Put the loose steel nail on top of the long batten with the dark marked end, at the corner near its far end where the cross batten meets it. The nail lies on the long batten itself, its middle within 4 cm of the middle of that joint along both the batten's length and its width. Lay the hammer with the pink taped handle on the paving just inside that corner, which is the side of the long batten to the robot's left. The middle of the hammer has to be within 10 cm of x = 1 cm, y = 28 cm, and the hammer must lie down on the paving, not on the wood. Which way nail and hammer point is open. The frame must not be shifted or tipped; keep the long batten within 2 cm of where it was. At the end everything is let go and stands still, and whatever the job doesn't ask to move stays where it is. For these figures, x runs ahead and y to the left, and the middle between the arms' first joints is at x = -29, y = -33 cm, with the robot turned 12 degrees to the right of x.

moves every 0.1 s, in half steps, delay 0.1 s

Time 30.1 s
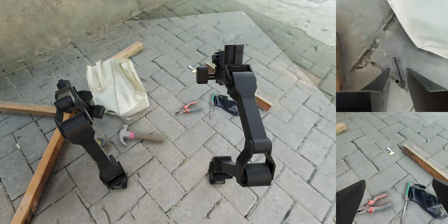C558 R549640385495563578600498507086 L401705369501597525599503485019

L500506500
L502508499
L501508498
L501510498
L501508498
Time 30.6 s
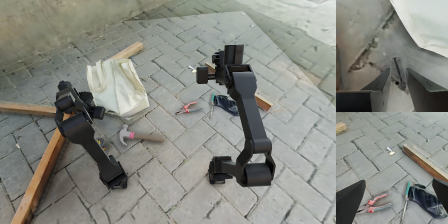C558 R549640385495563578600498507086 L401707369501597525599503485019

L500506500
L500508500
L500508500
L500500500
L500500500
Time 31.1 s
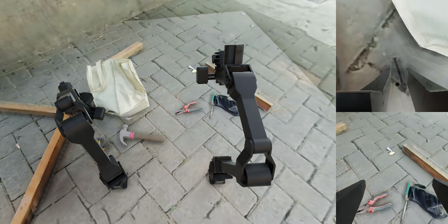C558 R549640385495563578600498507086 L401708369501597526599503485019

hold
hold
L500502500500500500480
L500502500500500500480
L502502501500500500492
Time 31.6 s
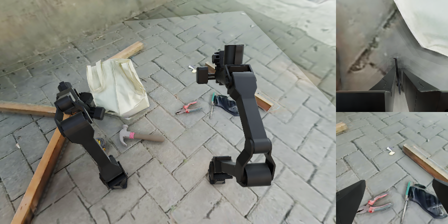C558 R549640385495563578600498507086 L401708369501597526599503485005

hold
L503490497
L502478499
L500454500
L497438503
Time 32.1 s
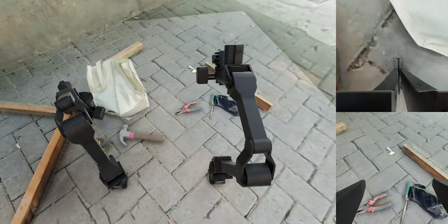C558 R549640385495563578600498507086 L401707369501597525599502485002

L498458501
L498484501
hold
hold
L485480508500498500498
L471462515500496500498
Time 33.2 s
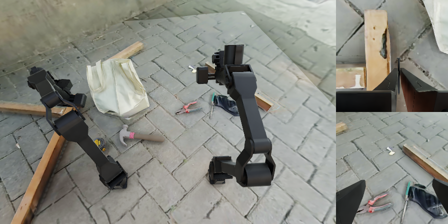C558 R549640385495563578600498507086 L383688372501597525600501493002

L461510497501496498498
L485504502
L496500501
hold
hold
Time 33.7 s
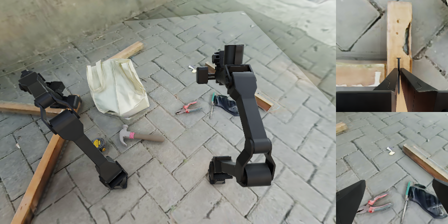C558 R549640385495563578600498507086 L376690371502597525600499495002

hold
L501504498
L501506498
L501508498
L501508498
L502508499
L502508501
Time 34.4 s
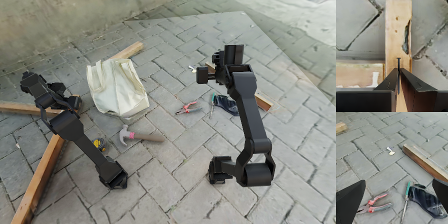C558 R549640385495563578600498507086 L376692370502597525600499495002

L501508498
L501508498
L500508500
L498508499
L500508500
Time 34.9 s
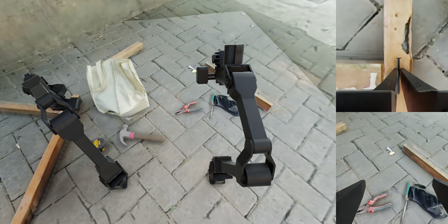C558 R549640385495563578600498507086 L377694370502597525600499495002

L501510498
L500500500
L500500500
hold
hold
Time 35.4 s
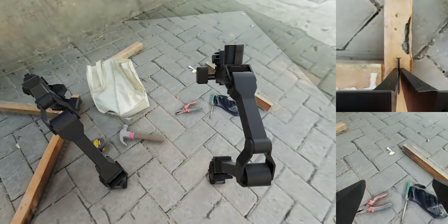C558 R549640385495563578600498507086 L377694370502597525600499496002

L500500500500500500514
L500498500500500500514
L500496500500500500513
hold
hold
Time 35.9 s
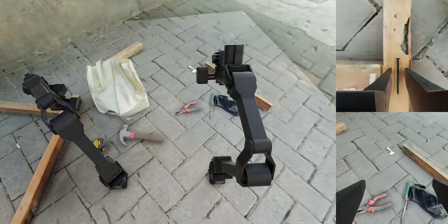C558 R549640385495563578600498507086 L377694370502597525600499495016

hold
hold
L500478500
L504456499
L547460482502474499500
L586478466503450497500
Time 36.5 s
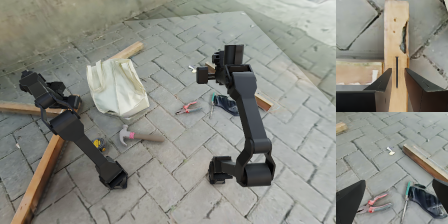C558 R549640385495563578600498507086 L378689370501597525600499498016

L610496458504438495500
L610502456504438495500
L611506454504438493527
L610506456506438493527
L611508454504438493515
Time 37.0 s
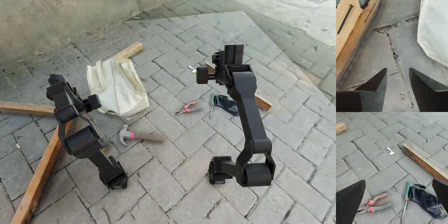C558 R549640385495563578600498507086 L405687359492596525588495547037

L613508455504438495500
L613508453504438495500
L611508453504438493500
L609510454504438493500
L611514454504438495500
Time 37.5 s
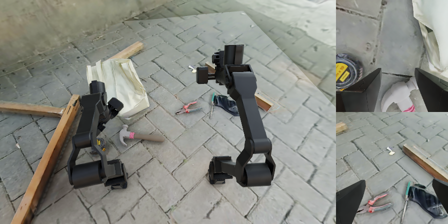C558 R549640385495563578600498507086 L433689348483596521551491585042

L596518461504446495500
L581520465504454495500
L550518477501470496500
L533514486501480498500
L512508493500492500500
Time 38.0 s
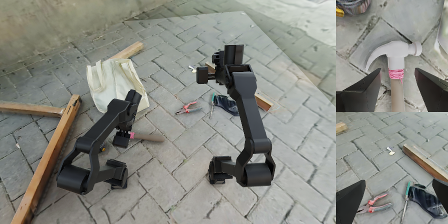C558 R549640385495563578600498507086 L452693340479597515515488598042

L505502497
hold
hold
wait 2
L506514502
L511528505500498500500
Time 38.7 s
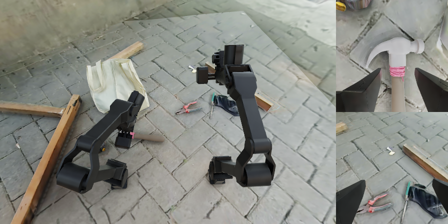C558 R549640385495563578600498507086 L453694339478597514513488599042

L512546510501496498500
L507556510
L500552508
L494542507
L495528505
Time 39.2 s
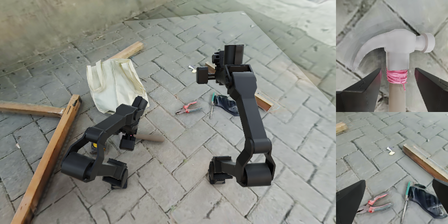C558 R549640385495563578600498507086 L455704341478597514510488599042

L497518503
L499510502500500500460
L500504500500500500460
L501500498500500500471
L499500502500500500473
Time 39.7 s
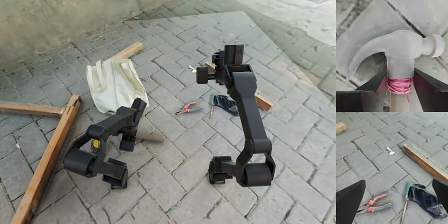C558 R549640385495563578600498507086 L454708342478597514510488599027

L500500500500500500473
L501500502500500500473
L502484501
L502468499
L505442497
L505428497
L502450501
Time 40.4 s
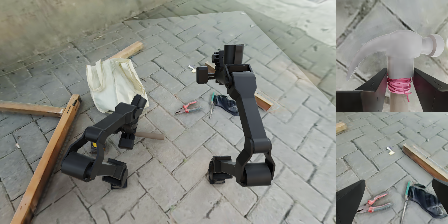C558 R549640385495563578600498507086 L455700341478597513511489599027

L500482500
hold
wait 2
L478486496502492501490
L459474490500484500490
L422454482500470500490
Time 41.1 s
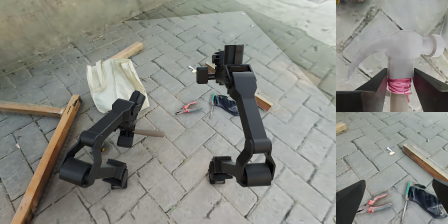C558 R549640385495563578600498507086 L453695341478597513507488599027

L397442475500464500490
L383442471502458501490
L382450471502458501490
L378460469500458500490
L376466469500460500490
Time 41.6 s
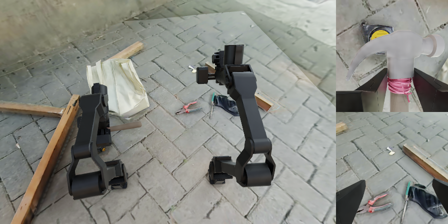C558 R549640385495563578600498507086 L426682335475597505474488596027

L374476468500458500490
L371480470502458501490
L371490470500458500490
L371496470500460500490
L372500468500460500490
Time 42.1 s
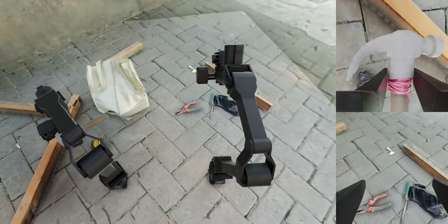C558 R549640385495563578600498507086 L395678327475597496442488580027

L370500467501458502490
L369502469501458502490
L371504470500458500490
L372512468500458500490
L372518468500458500490
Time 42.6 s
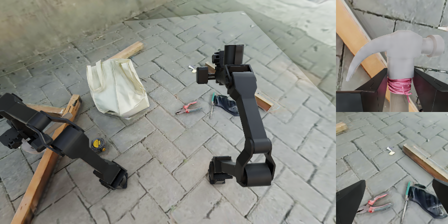C558 R549640385495563578600498507086 L362680319478597487417488555027

L378536469499458502490
L385552472499458502490
L412566479500474500490
L434566483502490501490
L463552492
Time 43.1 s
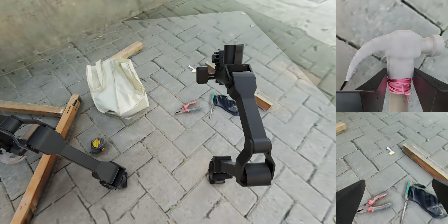C558 R549640385495563578600498507086 L336693312483597481404489527027

L476534495
L492512500
L496502499
hold
hold
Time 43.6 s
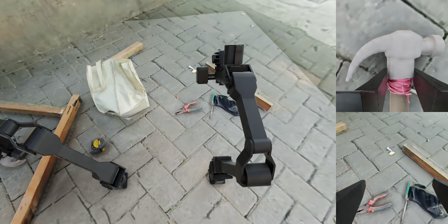C558 R549640385495563578600498507086 L332699311483597481404489527027

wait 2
L500502500
L498506499
L500510500
L501508498
L502510499
L500510500
L500510500
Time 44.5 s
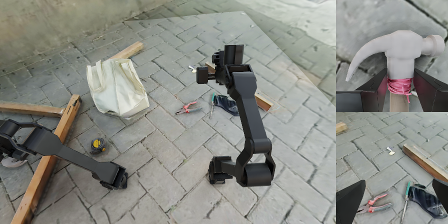C558 R549640385495563578600498507086 L332701311483597481404489527027

L500508500
L500510500
L502512501
L502512501
L500500500
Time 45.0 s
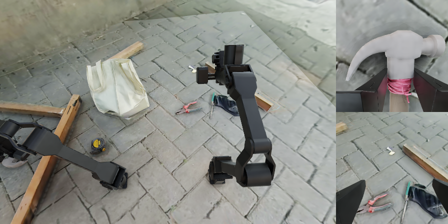C558 R549640385495563578600498507086 L332702311482597482405488527027

L500500500500500500490
hold
L500504500
L500504500500500500517
L500502500500500500517
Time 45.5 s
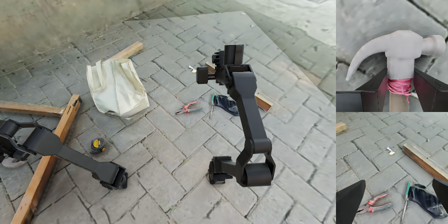C558 R549640385495563578600498507086 L332702311482597482405487527027

L502502501500500500516
hold
hold
hold
hold
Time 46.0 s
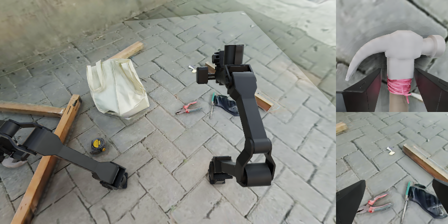C558 R549640385495563578600498507086 L332702311482597482405487527041

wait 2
L504486501
L507470504
L510442509
L511424512
L520422504
L530434498
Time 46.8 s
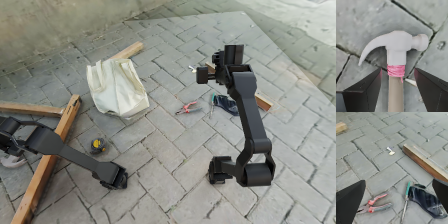C558 R549640385495563578600498507086 L334690313482597482405487527041

L519464497
L506488500
hold
hold
hold
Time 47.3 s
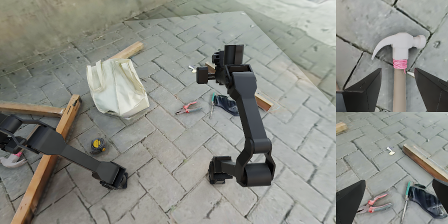C558 R549640385495563578600498507086 L337683312481597482405487527041

hold
hold
hold
hold
hold
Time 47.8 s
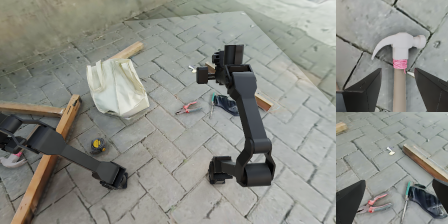C558 R549640385495563578600498507086 L337683312481597482405487527041

hold
hold
hold
hold
hold
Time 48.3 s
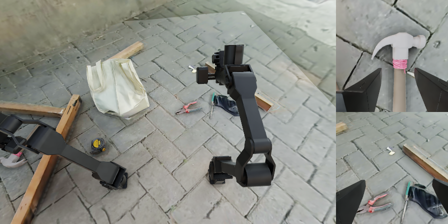C558 R549640385495563578600498507086 L337683312481597482405487527041

done
